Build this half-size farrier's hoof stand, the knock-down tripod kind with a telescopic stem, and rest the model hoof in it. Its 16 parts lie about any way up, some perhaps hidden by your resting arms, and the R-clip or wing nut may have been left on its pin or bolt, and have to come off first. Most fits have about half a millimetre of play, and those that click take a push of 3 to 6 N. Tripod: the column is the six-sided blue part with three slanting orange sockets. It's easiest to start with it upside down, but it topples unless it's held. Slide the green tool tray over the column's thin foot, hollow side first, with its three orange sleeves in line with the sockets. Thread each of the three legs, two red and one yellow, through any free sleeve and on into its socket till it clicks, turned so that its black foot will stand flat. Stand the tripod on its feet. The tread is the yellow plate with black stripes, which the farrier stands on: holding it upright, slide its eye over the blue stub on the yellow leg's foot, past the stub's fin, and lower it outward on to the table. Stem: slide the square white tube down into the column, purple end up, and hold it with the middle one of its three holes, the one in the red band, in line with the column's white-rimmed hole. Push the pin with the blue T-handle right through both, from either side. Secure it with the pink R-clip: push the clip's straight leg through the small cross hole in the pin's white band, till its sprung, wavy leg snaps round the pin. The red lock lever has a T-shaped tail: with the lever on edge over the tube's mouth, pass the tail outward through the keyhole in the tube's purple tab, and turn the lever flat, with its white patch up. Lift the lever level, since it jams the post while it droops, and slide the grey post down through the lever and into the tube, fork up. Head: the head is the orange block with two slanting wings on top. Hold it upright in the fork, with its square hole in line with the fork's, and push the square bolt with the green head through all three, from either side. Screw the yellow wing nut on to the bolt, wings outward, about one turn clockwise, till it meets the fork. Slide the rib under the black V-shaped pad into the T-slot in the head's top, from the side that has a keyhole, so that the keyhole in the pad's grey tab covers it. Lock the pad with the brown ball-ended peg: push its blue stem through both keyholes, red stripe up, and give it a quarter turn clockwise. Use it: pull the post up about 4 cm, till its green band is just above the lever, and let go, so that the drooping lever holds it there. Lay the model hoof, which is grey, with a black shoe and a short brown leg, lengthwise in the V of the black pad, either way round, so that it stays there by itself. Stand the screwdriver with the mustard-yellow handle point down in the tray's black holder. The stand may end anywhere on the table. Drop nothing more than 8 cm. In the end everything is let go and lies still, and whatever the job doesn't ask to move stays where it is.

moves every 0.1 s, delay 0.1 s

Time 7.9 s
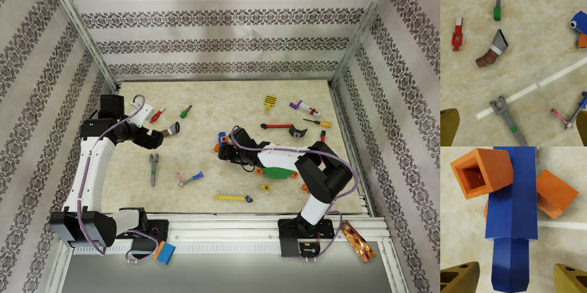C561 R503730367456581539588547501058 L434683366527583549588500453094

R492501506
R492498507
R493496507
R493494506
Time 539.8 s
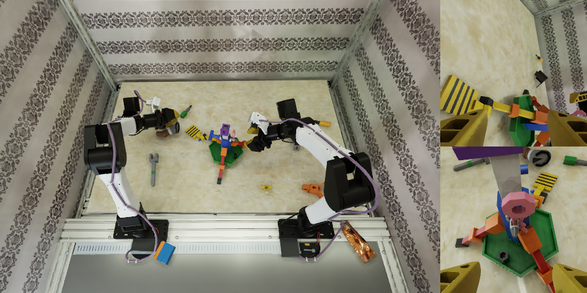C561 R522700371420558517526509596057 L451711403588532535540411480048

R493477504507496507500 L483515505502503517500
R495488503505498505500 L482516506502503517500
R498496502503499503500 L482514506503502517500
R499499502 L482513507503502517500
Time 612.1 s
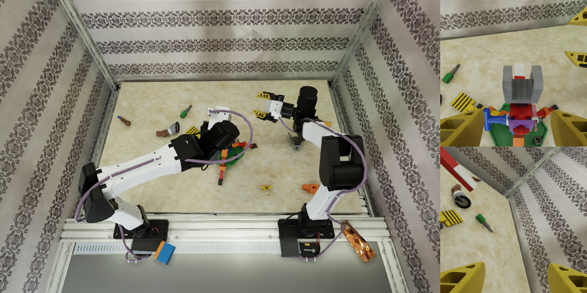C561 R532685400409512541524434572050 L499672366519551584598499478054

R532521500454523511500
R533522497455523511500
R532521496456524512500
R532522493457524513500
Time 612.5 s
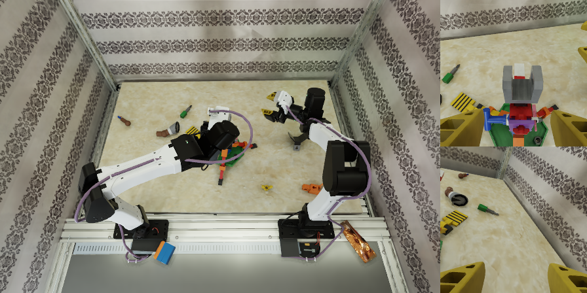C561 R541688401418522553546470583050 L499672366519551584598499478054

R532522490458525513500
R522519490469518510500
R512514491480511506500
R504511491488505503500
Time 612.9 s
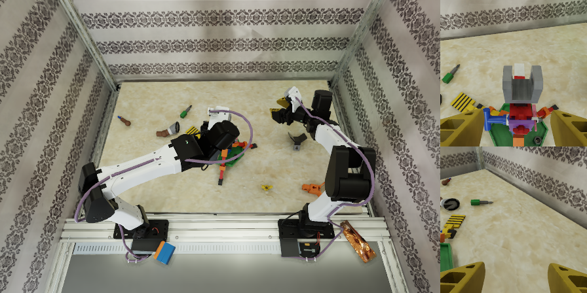C561 R549691401428532561565503576050 L499672366519551584598499478054

R502509492492503501500
R501506492495501501500
R501505492496501500500
R500503494
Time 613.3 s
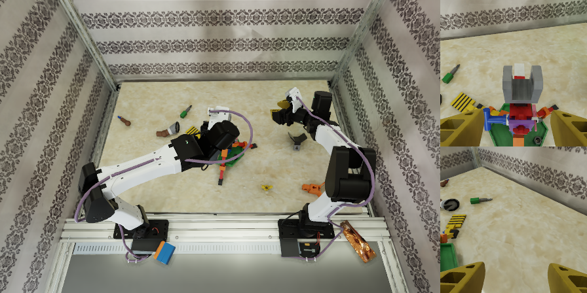C561 R550693401429535561568510573050 L499672366519551584598499478054

R501501496
hold
hold
hold
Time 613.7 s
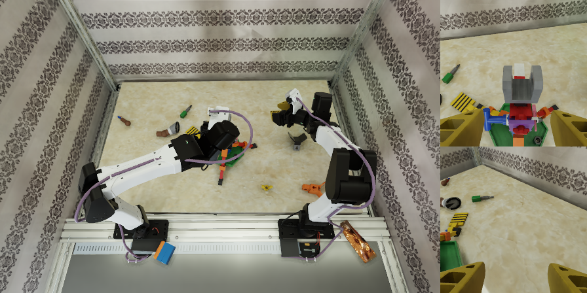C561 R550693399429536561568511572050 L499672366519551584598499478054

hold
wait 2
R510504498491507504500
R519508496482515508500
R527512492473522512500
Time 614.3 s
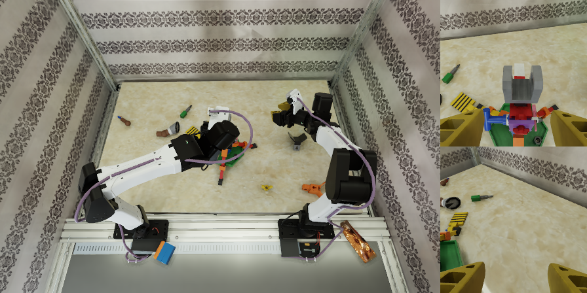C561 R552694399431537562570514570050 L499672366519551584598498478054

R529514490469525514500
R529516487467527515500
R529519485466529516500
R528520482467530516500
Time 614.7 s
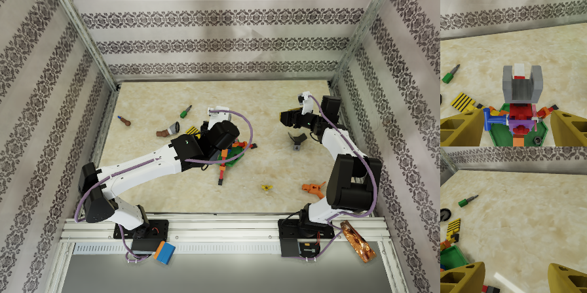C561 R561696396441546566581539544050 L499672366519551584598498478054

R528521480467531517500
R528520478468531517500
R527520477469532517500
R526520474470533516500
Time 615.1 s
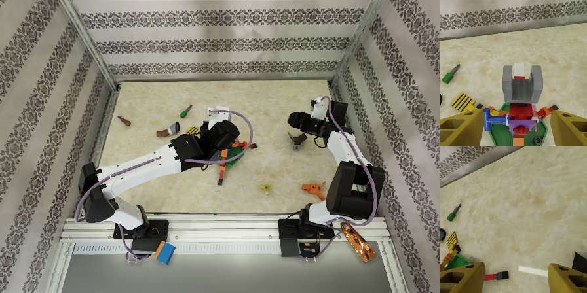C561 R570700391454558567581559505050 L499672366519551584598498478054

R525520472470534516500
R524519470471534516500
R524518469472535516500
R522519466473535515500
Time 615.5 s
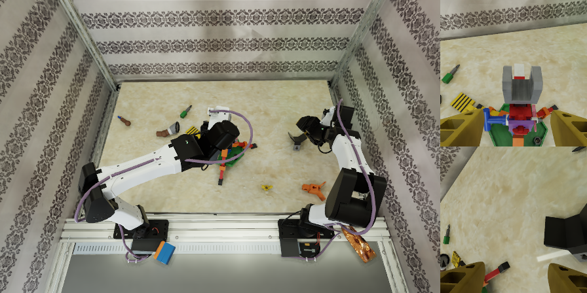C561 R578704384466570563566566464050 L499672366519551584598498478054

R521518465473536515500
R520517463474537514500
R519517461474537513500
R518517459475538513500
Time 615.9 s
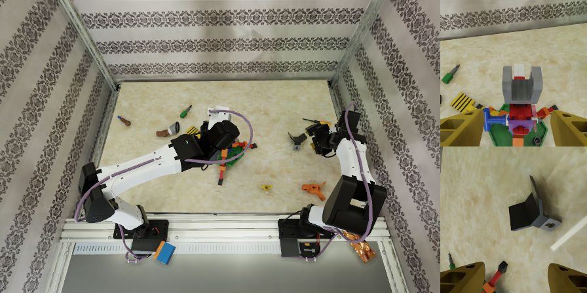C561 R585708375476579556539561431050 L499672366519551584598498478054

R517516457475538512500
R515516455475539511500
R513515454476539511500
R511514452476539510500
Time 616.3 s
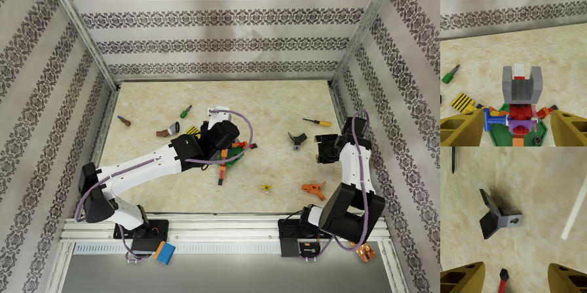C561 R591710364485587546504547412050 L499672366519551584598498478054

R511513451476539509500
R509512449476539508500
R507511448476539508500
R505510446476540507500
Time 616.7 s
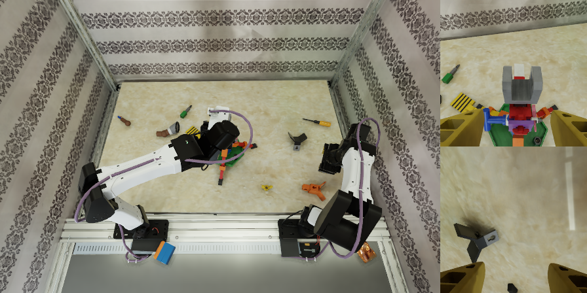C561 R595712352493594534467530411050 L499672366519551584598498478054

R503509445477540506500
R501508444477540505500
R499507443477539504500
R498513448478534503500
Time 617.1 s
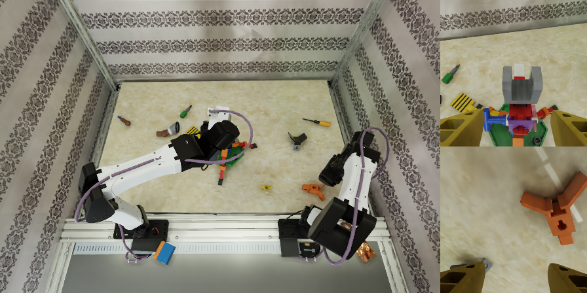C561 R598713339499598521434515426050 L499672366519551584598498478054

R497519453479530503500
R496522463483522502500
R496519473487515502500
R498512482491509501500
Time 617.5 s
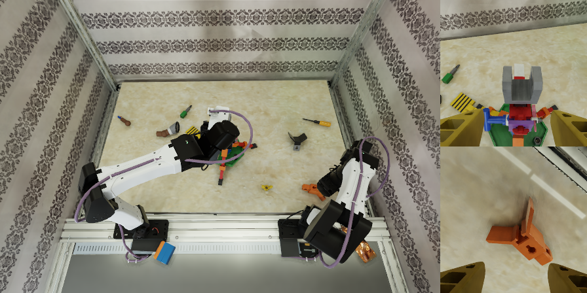C561 R597718328500600507417504445050 L499672366519551584598498478054

R499506488493506500500
R500503491494504500500
R500502492495502500500
R500502492495502500500
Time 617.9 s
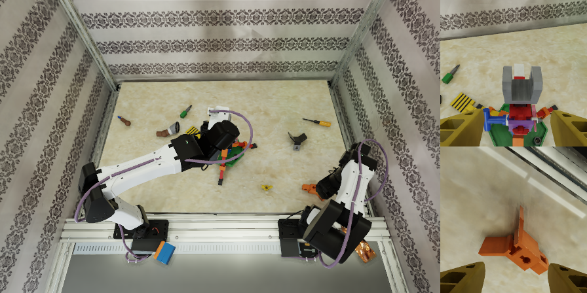C561 R597720326500600505414502449050 L499672366519551584598498478054

R500502492495501500500
R499502493495501500500
R498502493495501501500
R497502494496500502500
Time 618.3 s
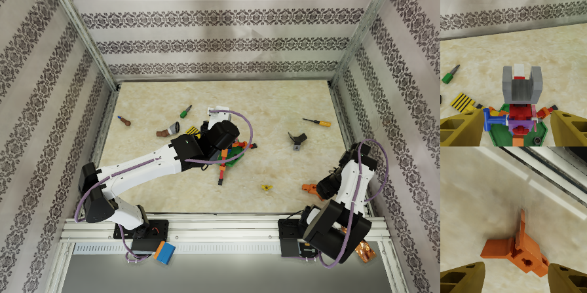C561 R598720326501600503413503450050 L499672366519551584598498478054

R497502495497500502500
R497501497
R498500498
hold
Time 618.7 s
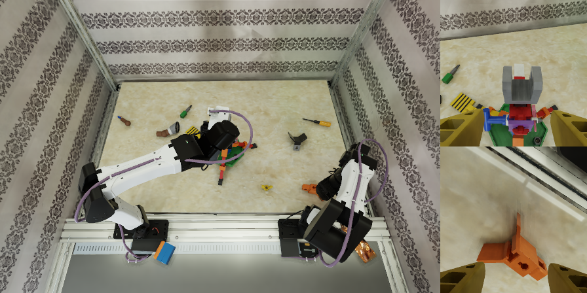C561 R597721325500600501413501451050 L499672366519551584598498478054

hold
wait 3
R497500504501497499500
R495499506502494498500
R497507505502495498486
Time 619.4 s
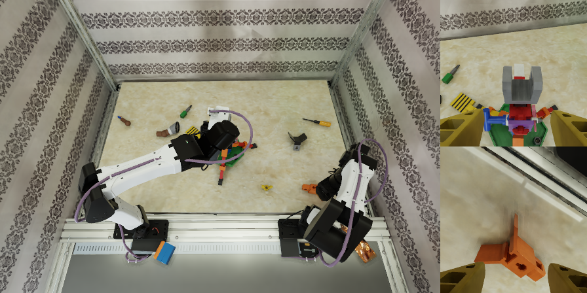C561 R597721325500600500414500449050 L499672366519551584598498478054

R501515503502499498487
R507522500501504499493
R513525502502506498500
R514523506504505497500
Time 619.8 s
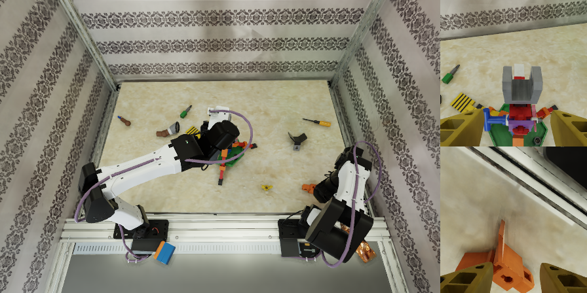C561 R594726322497600496414495448037 L499672366519551584598498478054

R512520509505503496500
R511517513506500495500
R511516513506500495500
R510515512506500495500
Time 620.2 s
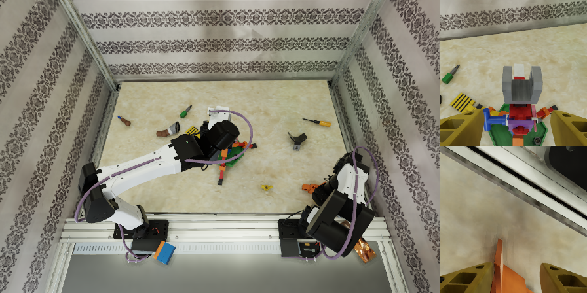C561 R595733321496600495413494452037 L499672366519551584598498478054

R510509512506500496500
R510507512506500496500
R509507512505500496500
R508509510505500496500
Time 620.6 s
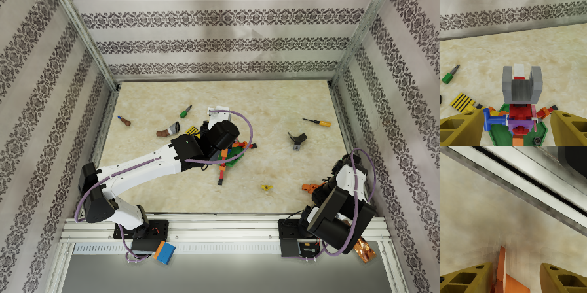C561 R596736321497600496412495452037 L499672366519551584598498478054

R507509509504499497500
R508508509504500497500
R508507510505499497500
R508504510505499496500
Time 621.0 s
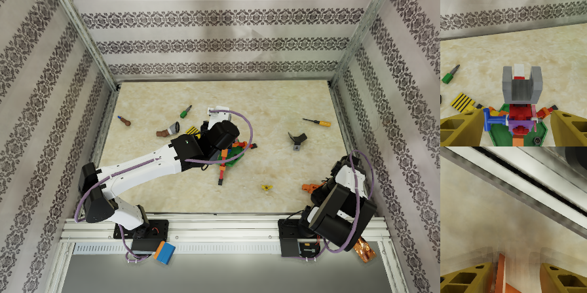C561 R596738321497600496412495452037 L499672366519550584598498478054

R507502509505500496500
R507501510504500497500
R507501509504499497500
R507501509504499497500
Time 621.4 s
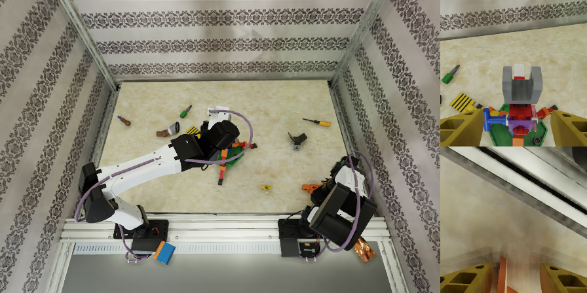C561 R596739322497600496412496452037 L499672366519550584598498478054

R506500507504499497500
R504500505502500498500
R502500502
hold
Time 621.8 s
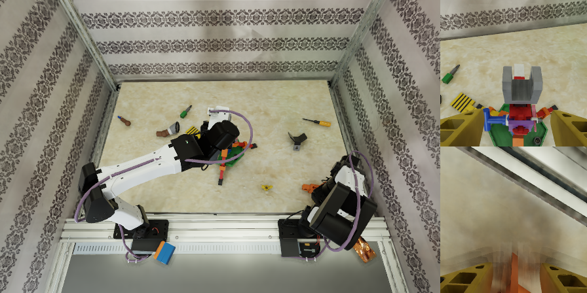C561 R598739324499600499412499452037 L499672366519550584598498478054

hold
hold
hold
R500500500500500500463
R500500500500500500463
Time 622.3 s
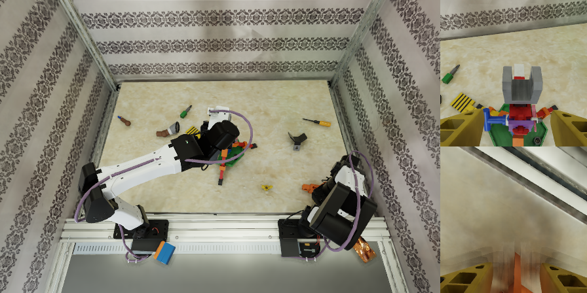C561 R598739324500600500412500452026 L499672366519550584598498478054

R500500500500500500485
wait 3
R499492500
R499485500
R499477500
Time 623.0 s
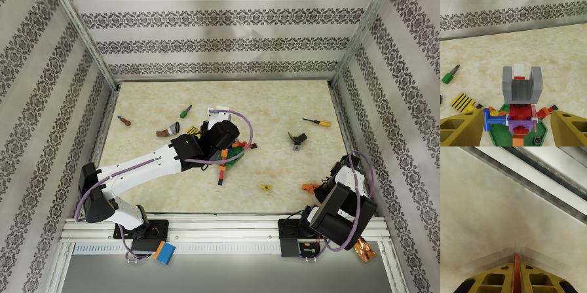C561 R598739324500600500412500452005 L499672366519550584598498478054

R499471500
R499476500
R497485497
R496491495498499502497
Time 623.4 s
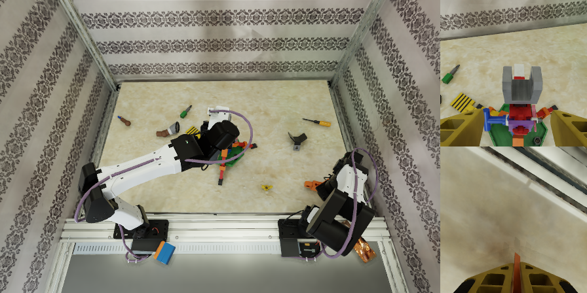C561 R599734325502600502412502452005 L499672366519550584598498478054

R497493497
R498493498
R499493499
R499493500
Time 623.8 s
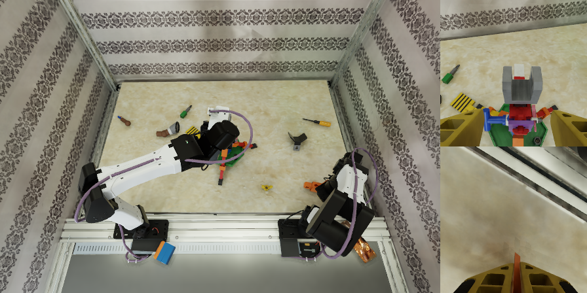C561 R598733324500600500412500452005 L499672366519550584598498478054

R500495501
R500497501
hold
hold
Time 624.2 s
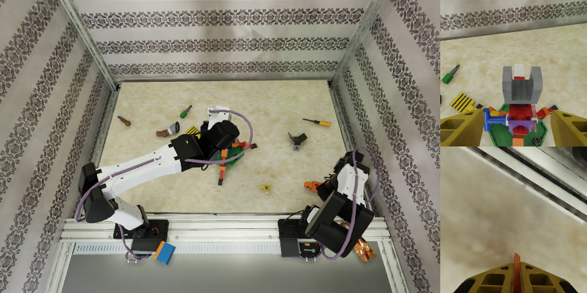C561 R598732324500600500413500451005 L499672366519550584598498478054

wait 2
L498496499499502501500
L495492498498503502500
L486481494495509504500
L477474489492514506500
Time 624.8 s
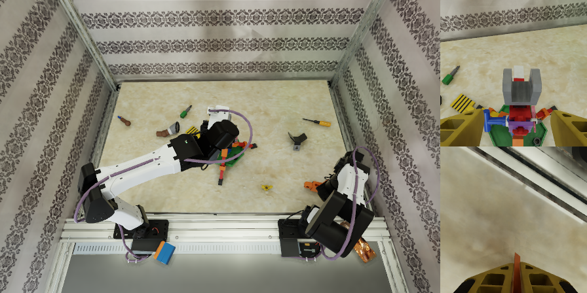C561 R598732324500600500413500451005 L499670366521550584597498477054

L466468481490520508500
L459469474488523511500
L464484477487522512500
L470500483486520513500
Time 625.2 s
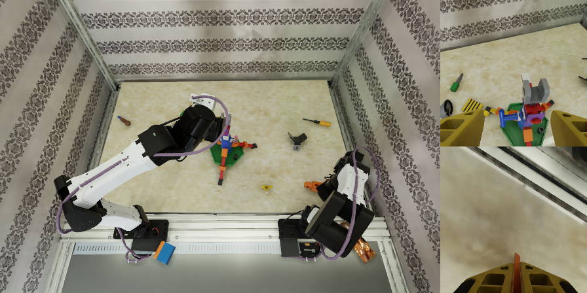C561 R598732324500600500413500451005 L489654363531552579593498465054

L481524502485513513500
L490537517485507511500
L498535518488504508500
L501536524489502506500
